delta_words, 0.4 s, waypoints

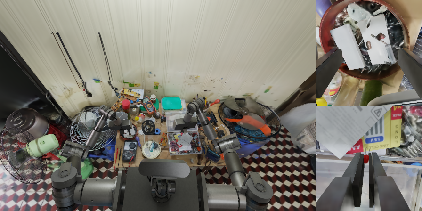R 203 1155 539, -7 100 -4, -98 -8 -19, 4. L -227 1226 577, 12 98 13, -99 13 -4, 56. Camera 1330, 2 83 55, 100 -3 0

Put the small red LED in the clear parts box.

R right 114 down 6 near 8 tipaway 3 cw 6 tipright 5 close 4 L right 0 tipaway 0 close 1
